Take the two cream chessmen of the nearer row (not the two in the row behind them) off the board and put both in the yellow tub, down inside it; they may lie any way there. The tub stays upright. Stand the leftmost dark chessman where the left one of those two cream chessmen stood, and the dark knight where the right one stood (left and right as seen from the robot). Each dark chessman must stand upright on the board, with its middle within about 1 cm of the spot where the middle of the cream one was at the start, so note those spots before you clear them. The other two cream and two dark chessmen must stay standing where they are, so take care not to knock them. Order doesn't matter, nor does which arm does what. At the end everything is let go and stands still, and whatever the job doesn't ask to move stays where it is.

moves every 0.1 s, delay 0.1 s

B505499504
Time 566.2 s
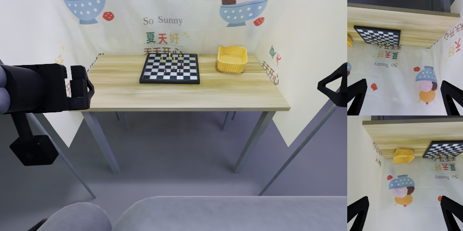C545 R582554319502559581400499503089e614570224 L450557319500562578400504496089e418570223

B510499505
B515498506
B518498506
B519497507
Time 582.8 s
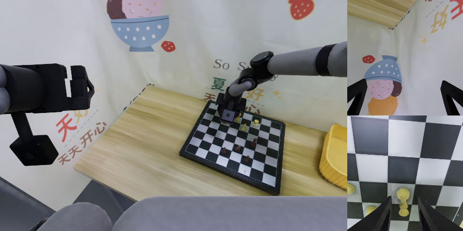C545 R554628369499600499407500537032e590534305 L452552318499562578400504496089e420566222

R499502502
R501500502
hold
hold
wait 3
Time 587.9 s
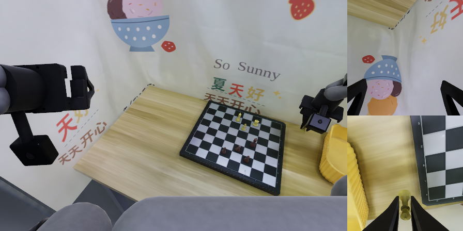C545 R614611344500600498422501562014e624534265 L452552318499562578400504496089e420566222

R521498495501503500490
R520497496502503500490
R529497492502504500490
R536498489502506500490
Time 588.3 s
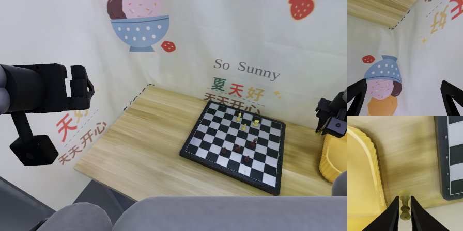C545 R624611340500600498425501566014e626542259 L452552318499562578400504496089e420566222

R522499494501504500490
R520502494501503500490
R529505490501504500490
R536508487500506500490
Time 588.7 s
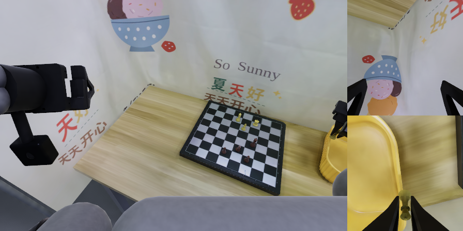C545 R634611337500600500428500570014e626549256 L452552318499562578400504496089e420566222

R531516487500505500490
R525522490500505500490
R521524491500504500490
R515514495
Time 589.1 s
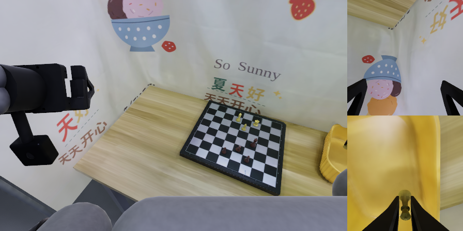C545 R646620331498600499434500575014e626550255 L452552318499562578400504496089e420566222

R508507502
R505509504
R506512502
R506508503e498494509
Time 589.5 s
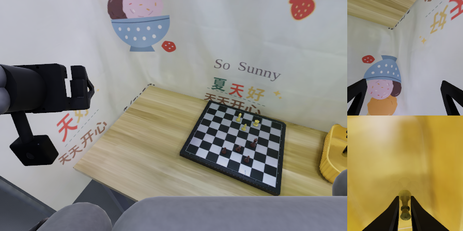C545 R648626330497600500434498576014e626545258 L452552318499562578400504496089e420566222

R505508501e498503505
R503513495
R503513495
R504507501
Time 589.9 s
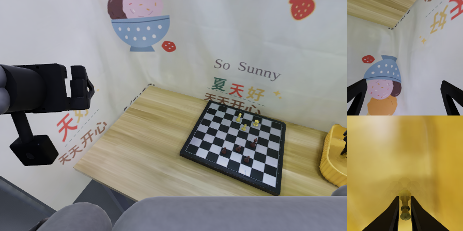C545 R648630330498600500434499575014e626544261 L452552318499562578400504496089e420566222

R504505502
R504505502
R504502503
R503499504
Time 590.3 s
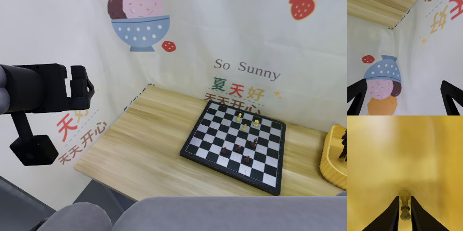C545 R649633329498600499434500576014e625544262 L452552318499562578400504496089e420566222

R503497505
R502497505
R502497504
R502498504
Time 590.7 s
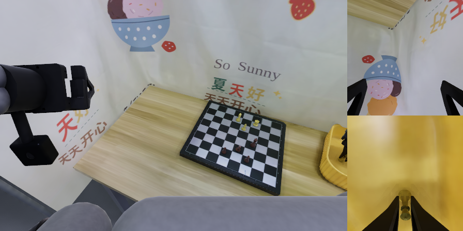C545 R649633329499600499434500575014e625544263 L452552318499562578400504496089e420566222

R502498503
R502498502
hold
hold
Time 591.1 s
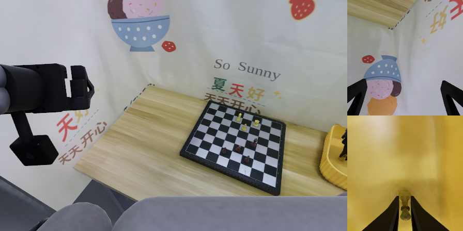C545 R650632330499600500435500576014e625544263 L452552318499562578400504496089e420566222

hold
R500499500500501500519
R500499500500501500519
R500485500500497500516
R500470499500493500500
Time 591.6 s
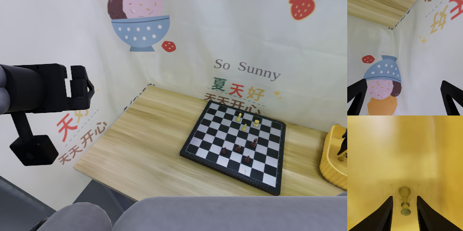C545 R650631330500600500434501575030e625544262 L452552318499562578400504496089e420566222

R493457504501492500500
R485454507501492501500
R472470512502493502500
R467487515502494501500
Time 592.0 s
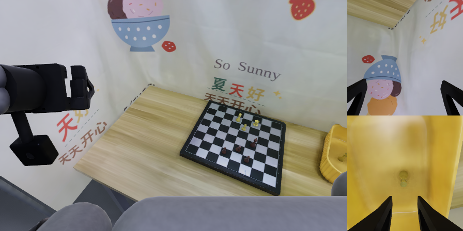C545 R647615331502600499427502568031e626545258 L452552318499562578400504496089e420566222

R463497513500494502500
R477500506499496501500
R477499507499496500500
R469498512500496500500
